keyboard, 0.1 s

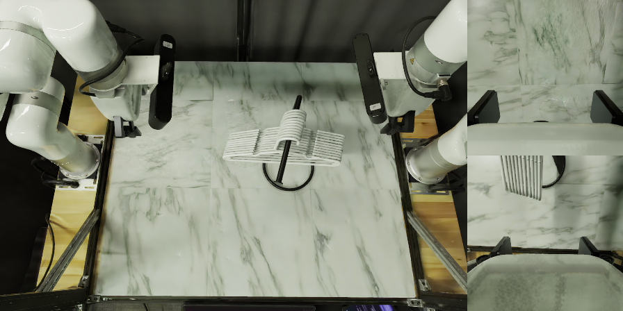R 335 644 332, -2 100 -3, -1 3 100, 89. L -205 636 323, 3 100 3, 1 -3 100, 89. Camera 970, 1 94 34, 100 -1 0

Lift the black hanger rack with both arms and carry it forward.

R> a7 r9 w1 k1 q5 j1 x5 L> d16 r8 s7 i1 q4 l1 x6
